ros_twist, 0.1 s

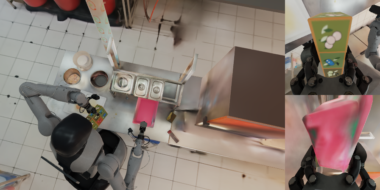R 391 -277 111, 94 35 2, -2 0 100, 89. L 230 99 202, -13 -45 -88, 10 -89 44, 63. Camera 269 -334 1607, 21 13 -97, 54 -84 0

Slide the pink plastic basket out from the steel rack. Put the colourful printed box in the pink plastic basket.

right_twist: {linear: {x: -0.273, y: -0.036, z: -0.032}, angular: {x: 0.00, y: 0.00, z: 0.00}}
right_gripper: {position: 0.048}
left_twist: {linear: {x: 0.065, y: -0.252, z: 0.010}, angular: {x: -0.21, y: -0.18, z: 0.28}}
left_gripper: {position: 0.023}
